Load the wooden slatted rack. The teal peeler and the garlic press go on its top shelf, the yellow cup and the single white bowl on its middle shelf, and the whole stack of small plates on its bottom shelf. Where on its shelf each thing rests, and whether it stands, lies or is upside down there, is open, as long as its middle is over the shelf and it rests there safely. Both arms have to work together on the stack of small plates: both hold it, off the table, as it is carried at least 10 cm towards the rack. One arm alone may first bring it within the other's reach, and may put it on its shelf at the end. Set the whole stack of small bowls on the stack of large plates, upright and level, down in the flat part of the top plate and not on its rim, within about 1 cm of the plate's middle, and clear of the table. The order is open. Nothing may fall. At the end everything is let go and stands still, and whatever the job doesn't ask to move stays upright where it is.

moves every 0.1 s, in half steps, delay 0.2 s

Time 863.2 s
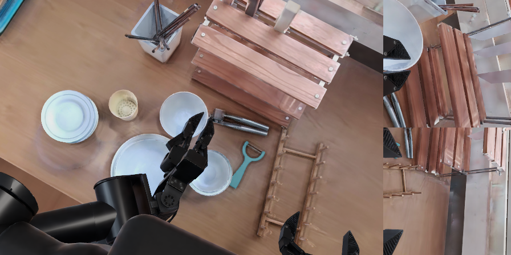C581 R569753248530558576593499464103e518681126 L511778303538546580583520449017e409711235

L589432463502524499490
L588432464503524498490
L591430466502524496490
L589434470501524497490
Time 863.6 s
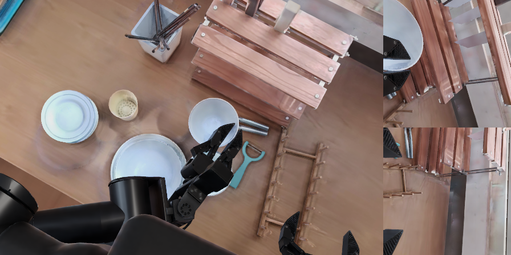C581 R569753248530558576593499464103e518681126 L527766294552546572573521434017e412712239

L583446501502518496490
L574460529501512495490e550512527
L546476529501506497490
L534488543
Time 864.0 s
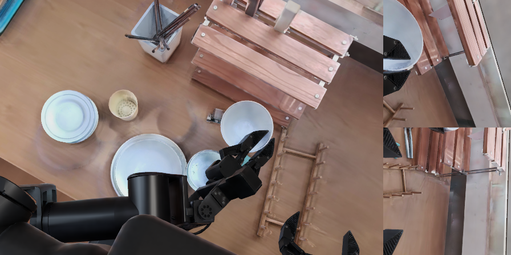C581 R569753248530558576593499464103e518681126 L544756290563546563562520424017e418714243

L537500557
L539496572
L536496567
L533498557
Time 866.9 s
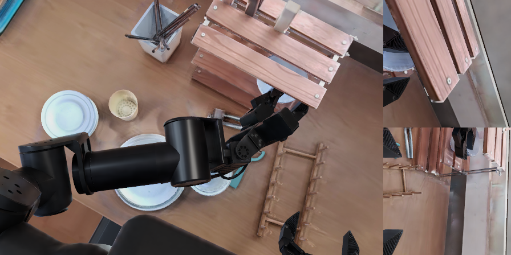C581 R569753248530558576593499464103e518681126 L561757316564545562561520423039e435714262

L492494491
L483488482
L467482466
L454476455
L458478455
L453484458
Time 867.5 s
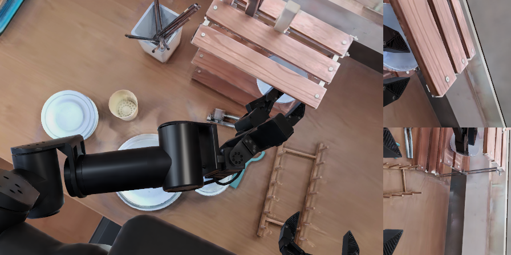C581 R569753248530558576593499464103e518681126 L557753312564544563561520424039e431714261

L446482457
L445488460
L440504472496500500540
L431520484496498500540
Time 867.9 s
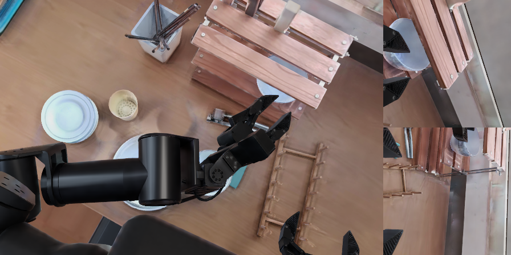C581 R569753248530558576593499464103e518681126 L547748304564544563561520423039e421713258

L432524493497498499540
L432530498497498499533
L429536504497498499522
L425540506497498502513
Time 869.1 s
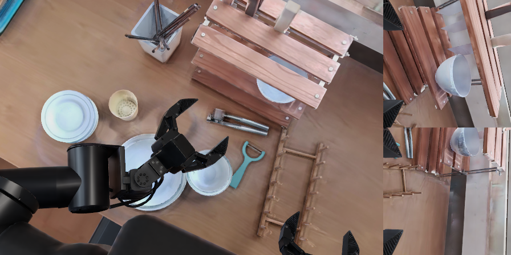C581 R569753248530558576593499464103e518681126 L515760302564545562563514424101e392701255

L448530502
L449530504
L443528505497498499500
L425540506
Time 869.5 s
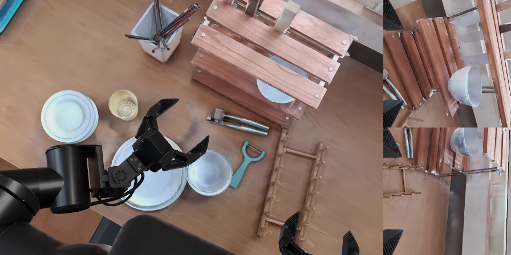C581 R569753248530558576593499464103e518681126 L504765303565545561564511424101e386696253

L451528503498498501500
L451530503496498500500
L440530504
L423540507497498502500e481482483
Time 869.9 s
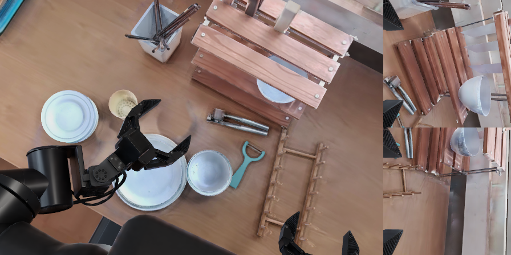C581 R569753248530558576593499464103e518681126 L494770304565545561565509424101e382693253

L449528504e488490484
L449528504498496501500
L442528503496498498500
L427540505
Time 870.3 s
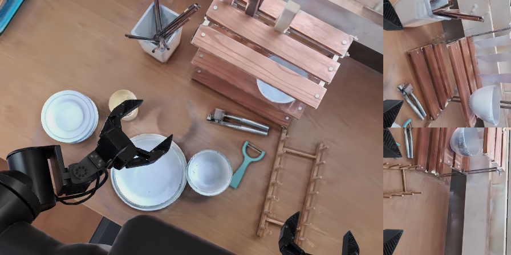C581 R569753248530558576593499464103e518681126 L483776305565546561565507425101e379690251

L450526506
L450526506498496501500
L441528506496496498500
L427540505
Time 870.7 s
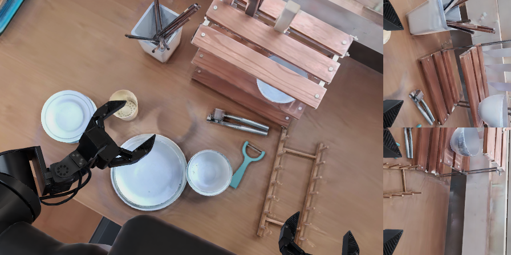C581 R569753248530558576593499464103e518681126 L473781306565546560566505425101e378689250

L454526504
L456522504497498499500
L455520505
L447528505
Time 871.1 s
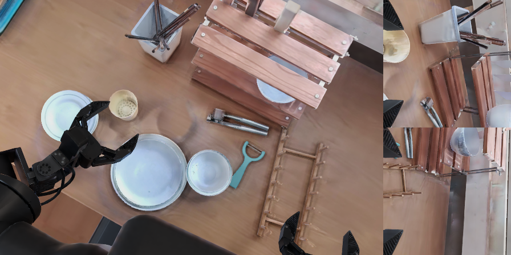C581 R569753248530558576593499464103e518681126 L462786307565546560566503425101e378689249

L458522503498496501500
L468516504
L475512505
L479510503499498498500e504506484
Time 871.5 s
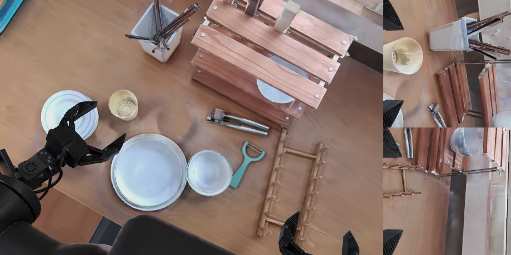C581 R569753248530558576593499464103e518681126 L454790307565547560567502426101e378690247

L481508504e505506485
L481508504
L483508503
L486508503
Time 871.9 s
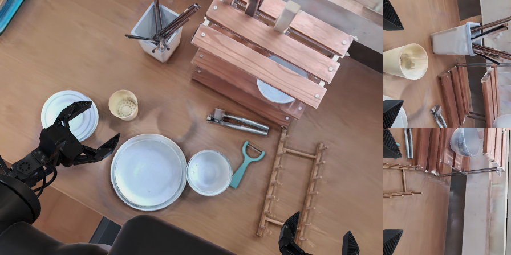C581 R569753248530558576593499464103e518681126 L451791308565547560567501426101e379691246

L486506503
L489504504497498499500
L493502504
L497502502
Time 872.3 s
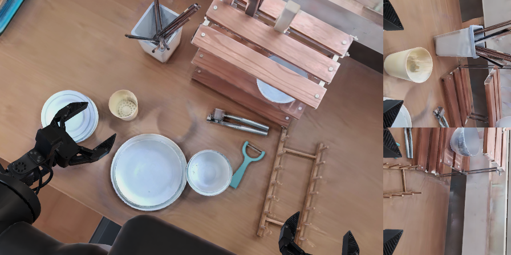C581 R569753248530558576593499464103e518681126 L448793308565547560568500426101e380692245

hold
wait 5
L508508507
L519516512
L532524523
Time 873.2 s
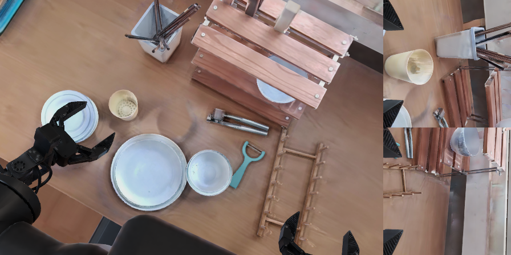C581 R569753248530558576593499464103e518681126 L448793308565547560568500427101e380692245

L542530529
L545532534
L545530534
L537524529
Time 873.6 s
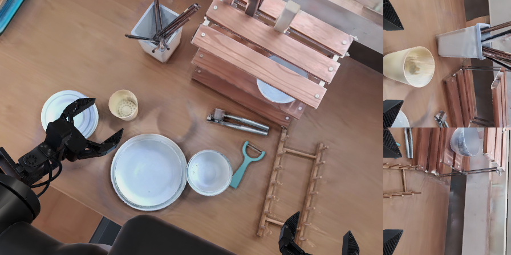C581 R569753248530558576593499464103e518681126 L453799312564548560568499427101e386697246

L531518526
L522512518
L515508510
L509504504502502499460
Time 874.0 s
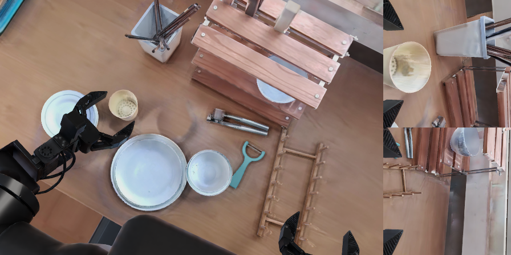C581 R569753248530558576593499464103e518681126 L459804317564547560568499427101e393703247

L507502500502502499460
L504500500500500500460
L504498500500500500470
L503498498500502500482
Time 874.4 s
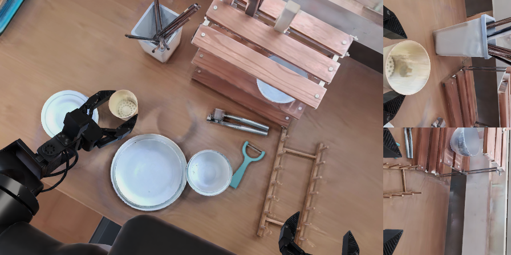C581 R569753248530558576593499464103e518681126 L460805318565547560568500427074e396705248

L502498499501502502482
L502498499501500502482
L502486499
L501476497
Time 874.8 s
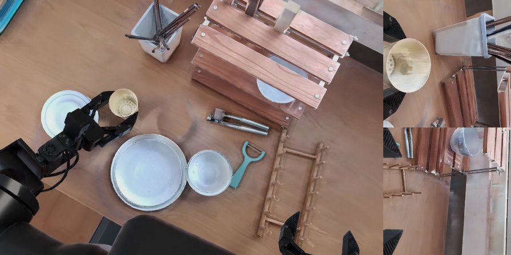C581 R569753248530558576593499464103e518681126 L460805318564547560568500427069e395704248

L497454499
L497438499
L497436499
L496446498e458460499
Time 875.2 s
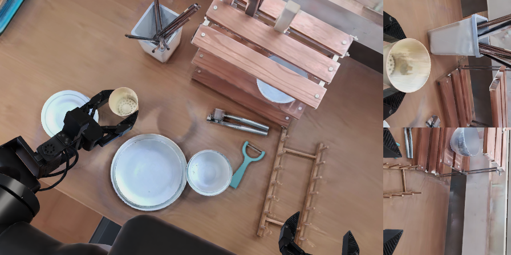C581 R569753248530558576593499464103e518681126 L461798318564547560568500427069e389700249

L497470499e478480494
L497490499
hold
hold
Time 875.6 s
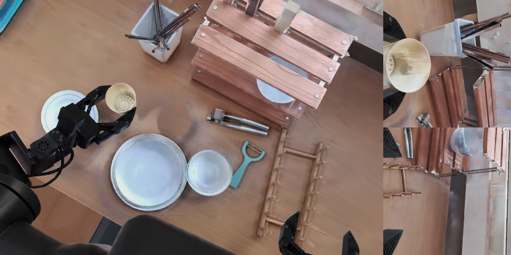C581 R569753248530558576593499464103e518681126 L460790318565547560568500427069e381693249

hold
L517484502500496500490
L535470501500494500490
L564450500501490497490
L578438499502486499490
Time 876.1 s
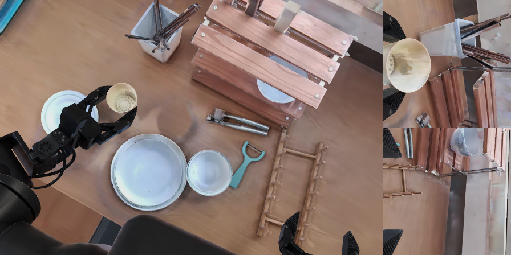C581 R569753248530558576593499464103e518681126 L462789318563548561570500428069e381692249

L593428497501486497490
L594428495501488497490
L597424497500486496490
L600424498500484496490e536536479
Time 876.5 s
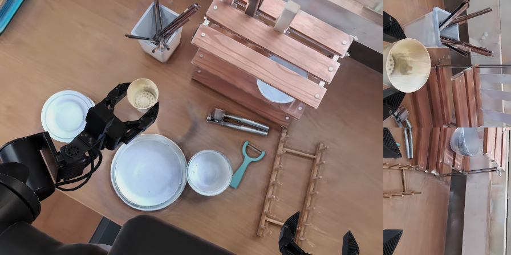C581 R569753248530558576593499464103e518681126 L476777318556548568577501436069e381693249

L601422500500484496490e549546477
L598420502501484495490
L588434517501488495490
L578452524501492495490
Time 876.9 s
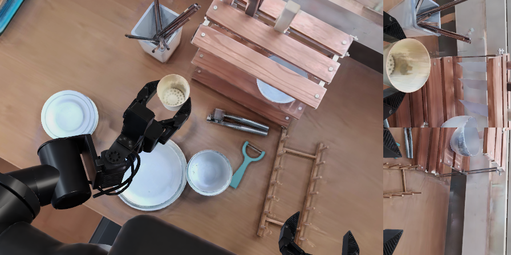C581 R569753248530558576593499464103e518681126 L494764318547549573584501445069e388699246

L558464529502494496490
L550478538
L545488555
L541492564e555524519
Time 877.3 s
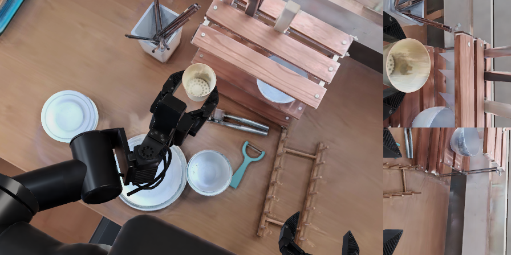C581 R569753248530558576593499464103e518681126 L507757322544547576586500450069e399707247

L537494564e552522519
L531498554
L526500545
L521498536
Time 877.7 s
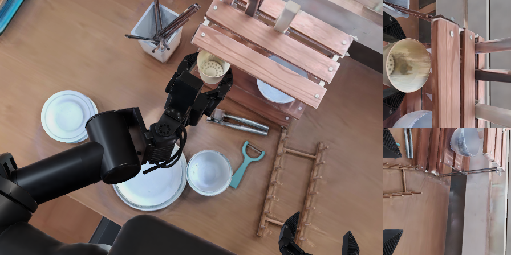C581 R569753248530558576593499464103e518681126 L515756333544547576586500450069e408710251

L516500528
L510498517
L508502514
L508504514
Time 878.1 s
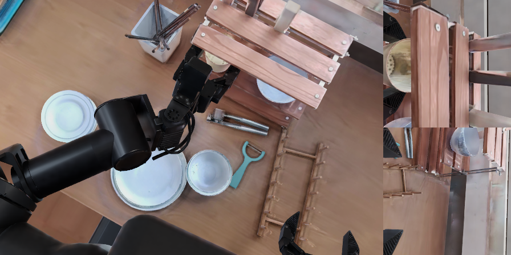C581 R569753248530558576593499464103e518681126 L518757339544547576587500450069e412712254

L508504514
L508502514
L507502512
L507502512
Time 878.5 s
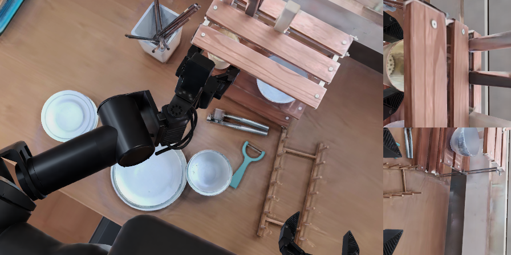C581 R569753248530558576593499464103e518681126 L520758341544547576587500450069e414712256

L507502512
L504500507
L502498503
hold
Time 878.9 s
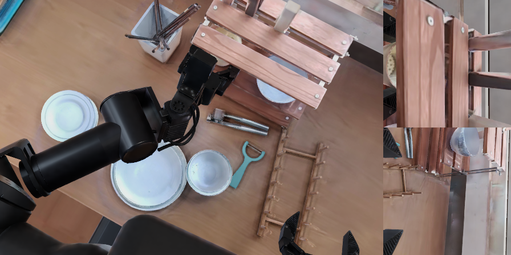C581 R569753248530558576593499464103e518681126 L521759343544547576587500450069e416712257

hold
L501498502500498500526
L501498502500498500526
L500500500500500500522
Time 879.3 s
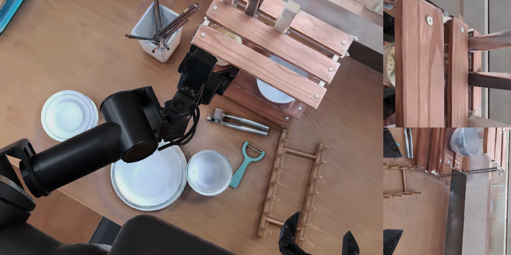C581 R569753248530558576593499464103e518681126 L521759343544547576587500450069e416712257

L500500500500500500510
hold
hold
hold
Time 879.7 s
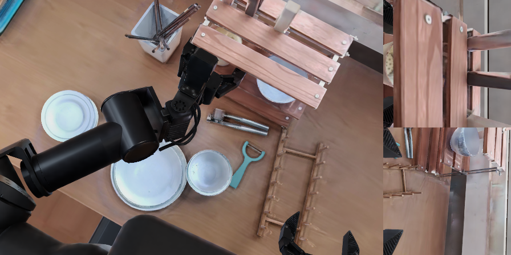C581 R569753248530558576593499464103e518681126 L521758343544547577587499450094e416712257

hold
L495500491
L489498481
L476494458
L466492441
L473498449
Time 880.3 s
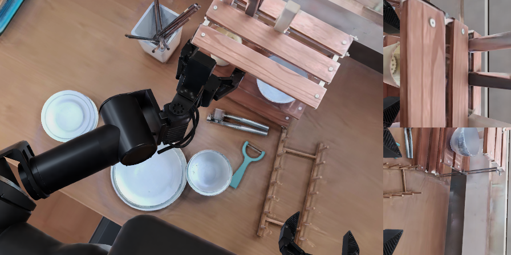C581 R569753248530558576593499464103e518681126 L519758341544547577587500451094e414712255

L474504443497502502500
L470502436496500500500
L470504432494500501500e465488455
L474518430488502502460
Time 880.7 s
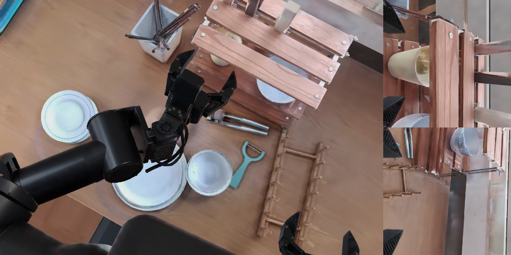C581 R569753248530558576593499464103e518681126 L513756331543547577587500451094e407710250

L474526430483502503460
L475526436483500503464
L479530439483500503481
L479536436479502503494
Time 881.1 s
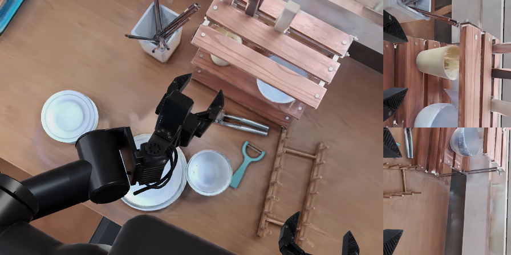C581 R569753248530558576593499464103e518681126 L508760318543554572587497451065e401708243

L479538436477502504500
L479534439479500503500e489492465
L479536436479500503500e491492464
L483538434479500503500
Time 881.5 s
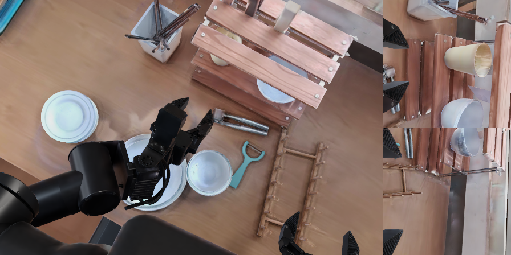C581 R569753248530558576593499464103e518681126 L504767306542565564587492451053e398706238

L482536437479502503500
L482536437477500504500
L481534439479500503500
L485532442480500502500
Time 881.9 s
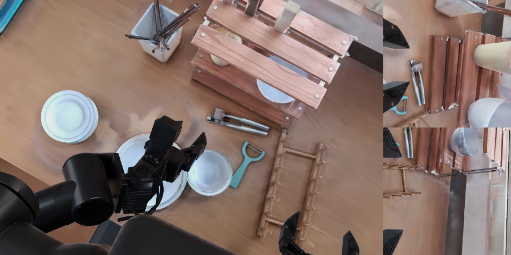C581 R569753248530558576593499464103e518681126 L500774294540575553587487452053e396704233

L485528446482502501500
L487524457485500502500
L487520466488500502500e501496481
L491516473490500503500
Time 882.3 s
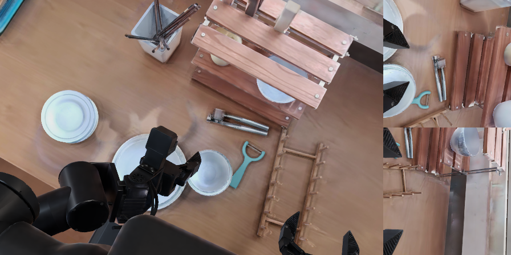C581 R569753248530558576593499464103e518681126 L497780283539581543587482453053e395703230

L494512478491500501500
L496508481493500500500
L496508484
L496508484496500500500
